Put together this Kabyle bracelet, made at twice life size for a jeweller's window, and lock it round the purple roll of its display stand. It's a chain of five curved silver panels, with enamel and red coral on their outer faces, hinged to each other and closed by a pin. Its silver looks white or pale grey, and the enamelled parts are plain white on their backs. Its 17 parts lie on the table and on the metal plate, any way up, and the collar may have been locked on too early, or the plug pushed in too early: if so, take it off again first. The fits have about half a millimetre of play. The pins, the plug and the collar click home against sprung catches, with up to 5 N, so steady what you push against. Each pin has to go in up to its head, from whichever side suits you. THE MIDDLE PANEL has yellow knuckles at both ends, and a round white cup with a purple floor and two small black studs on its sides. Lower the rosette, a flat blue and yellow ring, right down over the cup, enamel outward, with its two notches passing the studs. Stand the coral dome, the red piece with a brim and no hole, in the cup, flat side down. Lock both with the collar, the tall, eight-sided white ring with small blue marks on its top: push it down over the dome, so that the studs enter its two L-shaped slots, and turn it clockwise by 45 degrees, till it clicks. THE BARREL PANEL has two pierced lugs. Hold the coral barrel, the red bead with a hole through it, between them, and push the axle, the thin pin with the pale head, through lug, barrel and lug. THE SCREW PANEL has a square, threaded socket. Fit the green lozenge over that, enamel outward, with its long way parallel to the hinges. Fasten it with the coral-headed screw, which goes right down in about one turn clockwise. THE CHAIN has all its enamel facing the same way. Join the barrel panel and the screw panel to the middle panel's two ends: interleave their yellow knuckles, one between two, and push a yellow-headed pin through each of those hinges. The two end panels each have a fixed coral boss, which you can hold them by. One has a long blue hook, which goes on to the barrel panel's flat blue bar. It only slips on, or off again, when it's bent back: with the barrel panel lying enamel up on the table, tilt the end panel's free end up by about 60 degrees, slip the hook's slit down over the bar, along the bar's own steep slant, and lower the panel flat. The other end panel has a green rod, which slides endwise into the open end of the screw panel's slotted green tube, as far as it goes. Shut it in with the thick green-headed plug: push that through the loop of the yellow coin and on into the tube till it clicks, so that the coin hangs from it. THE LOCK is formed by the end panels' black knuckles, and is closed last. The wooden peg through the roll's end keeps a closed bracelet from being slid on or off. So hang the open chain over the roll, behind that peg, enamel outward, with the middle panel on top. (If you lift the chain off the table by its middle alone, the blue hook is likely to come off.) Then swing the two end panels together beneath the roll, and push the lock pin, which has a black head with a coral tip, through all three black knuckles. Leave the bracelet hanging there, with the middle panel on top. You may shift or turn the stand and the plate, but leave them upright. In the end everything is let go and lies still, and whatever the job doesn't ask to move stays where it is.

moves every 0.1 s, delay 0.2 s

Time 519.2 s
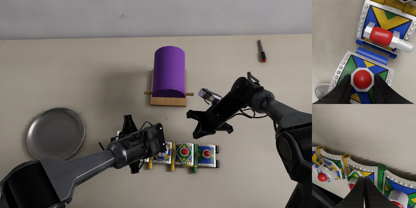C565 R526704319449582473586549486000 L470699309466590526513532406026

L495504499499500505490
L494505499499500505490
L494505499499501505490
L495504499500501504490
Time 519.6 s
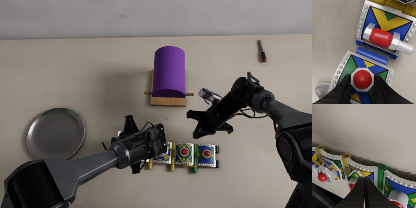C565 R526704319449582473586549486000 L470699309465590526512532406026

L496502499500500503490
L497502499
L498502499
L499501499
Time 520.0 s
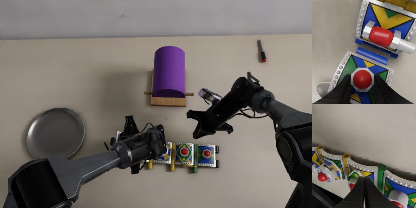C565 R526704319449582473586549486000 L469700309462589526511532406026

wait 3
L501503499
L502506498
L502506498
L502505500
